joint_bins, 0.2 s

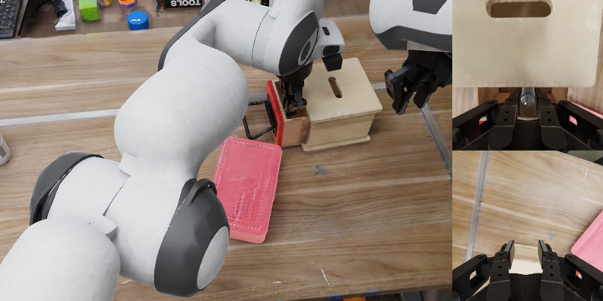R joints 21 -1 -33 -126 -1 125 108, 516 -363 254, 0 0 -100, -26 97 0, 32. L joints -32 65 -5 -46 1 114 6, 668 -208 89, 2 -7 -100, -100 -8 -1, 17. Camera 12 3 883, 57 -7 -82, -12 -99 0

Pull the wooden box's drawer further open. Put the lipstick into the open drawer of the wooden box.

128 128 128 128 128 128 128 96 127 128 129 128 129 128 127 92
